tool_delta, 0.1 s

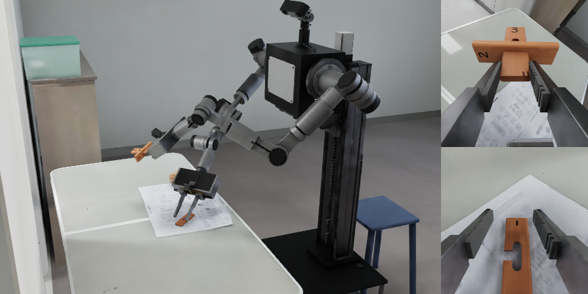R -136 825 1562, -36 60 -71, -90 0 45, 42. L -251 624 1668, -60 57 57, 48 -31 82, 27. Camera 864, 0 34 94, 100 0 0

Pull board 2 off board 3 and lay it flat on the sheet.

R508500493499499500501 L500500500500500500473
